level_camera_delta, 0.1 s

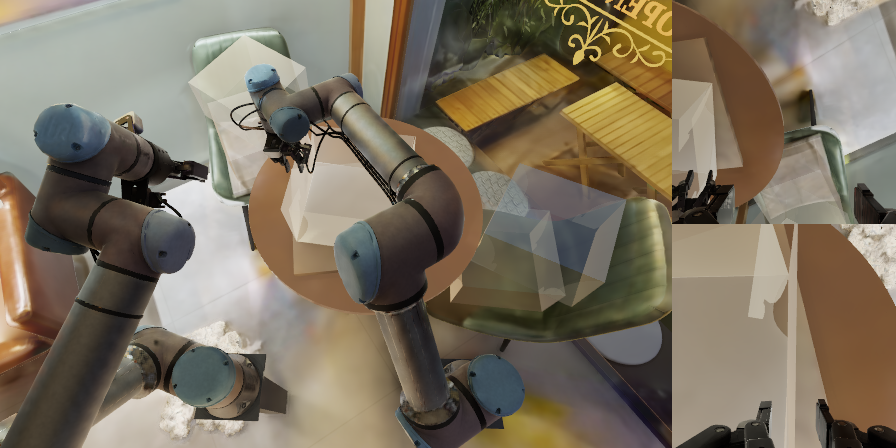R -140 818 665, 12 99 -3, -98 12 16, 36. L -343 598 464, 2 89 46, -100 0 5, 88. Camera 1015, -2 87 50, 100 2 0

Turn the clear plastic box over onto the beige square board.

R500499500500500500496
